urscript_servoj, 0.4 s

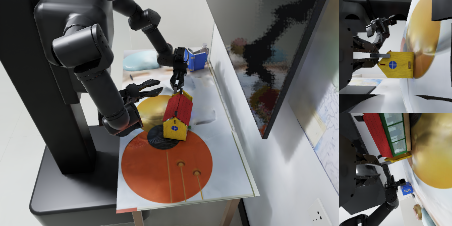R joints -20 -10 113 -72 153 51 78, 238 135 184, 92 39 -7, -35 87 34, 33. L joints -46 38 -109 -40 -90 61 90, 326 150 161, -27 -96 -7, 96 -27 -1, 16. Camera 194 -895 1032, 7 70 -71, 100 -9 0
servoj([-0.3552, -0.1729, 1.9742, -1.2590, 2.6734, 0.8958, 1.3645]) # right
rq_move(177) # right
servoj([-0.7973, 0.6640, -1.9087, -0.6961, -1.5707, 1.0623, 1.5721]) # left
rq_move(217) # left

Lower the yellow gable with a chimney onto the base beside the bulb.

servoj([-0.8017, 0.6622, -1.9188, -0.7132, -1.5901, 1.0624, 1.5423]) # left
rq_move(255) # left
